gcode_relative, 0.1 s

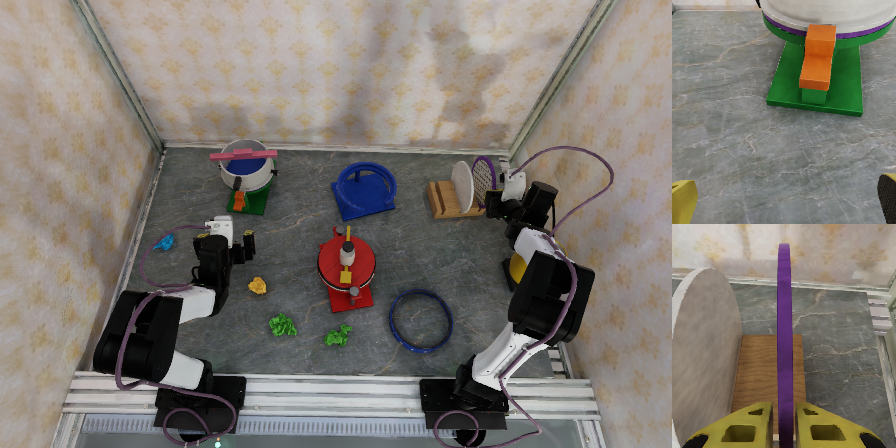R 496 -425 129, 86 10 -50, 11 -99 1, 6. L 382 287 73, 88 10 -47, 9 -99 -4, 93. Camera -108 11 995, 50 -1 -87, 1 -100 2

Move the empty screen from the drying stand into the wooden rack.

T1 G91 G1 X-0.3 Y-1.1 Z-4.4 A0.1 B0.2 C0.0 S0.0
